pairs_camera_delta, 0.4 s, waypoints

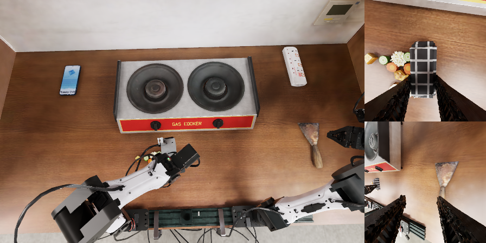R 524 50 766, -44 -6 90, 88 14 45, 54. L -51 155 870, -9 2 100, 99 -14 9, 45. Camera 899, -1 -36 -93

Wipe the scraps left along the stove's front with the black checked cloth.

R: position x=+0 y=+0 z=+0 grip=+1 | L: position x=-63 y=+3 z=-4 rotation rx=-0.1 ry=+1.8 rz=+1.9 grip=-45
